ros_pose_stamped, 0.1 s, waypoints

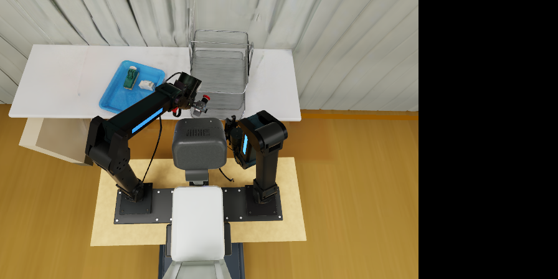R 337 -119 95, 88 22 -42, 44 -2 90, 7. L 363 42 190, 37 -18 -91, 45 89 1, 58. Camera -49 -29 972, 31 -1 -95, 1 -100 1
right_pose: {position: {x: 0.3372, y: -0.1190, z: 0.0953}, orientation: {x: 0.559, y: 0.633, z: 0.443, w: 0.302}}
right_gripper: {position: 0.0071}
left_pose: {position: {x: 0.3633, y: 0.0419, z: 0.1899}, orientation: {x: 0.227, y: 0.951, z: -0.046, w: 0.204}}
left_gripper: {position: 0.0581}

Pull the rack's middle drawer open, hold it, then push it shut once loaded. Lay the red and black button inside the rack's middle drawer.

right_pose: {position: {x: 0.3872, y: -0.1185, z: 0.0953}, orientation: {x: 0.560, y: 0.632, z: 0.445, w: 0.299}}
right_gripper: {position: 0.0000}
left_pose: {position: {x: 0.3429, y: 0.0817, z: 0.2099}, orientation: {x: 0.227, y: 0.951, z: -0.051, w: 0.205}}
left_gripper: {position: 0.0584}
